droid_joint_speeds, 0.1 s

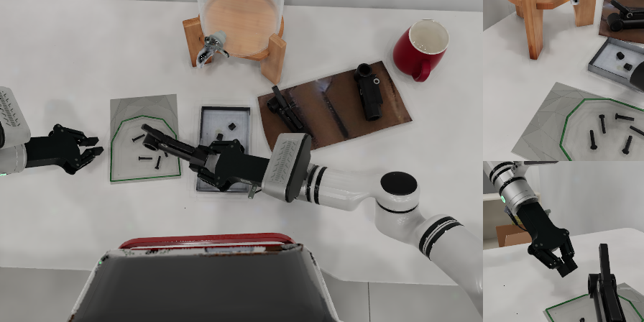R joints 17 112 -129 -56 133 37 -116, 327 52 85, 32 86 -40, 93 -37 -5, 30. L joints -15 -85 114 56 -110 -54 93, 360 251 65, 33 -58 -74, -87 -49 -1, 14. Camera 105 -15 796, 29 0 -96, -1 -100 0

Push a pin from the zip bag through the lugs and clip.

[0.05, -0.20, -0.63, -0.69, -0.24, -1.23, 0.88, 1.00, 0.00, 0.00, 0.00, 0.00, 0.00, 0.00, 0.00, 0.78]
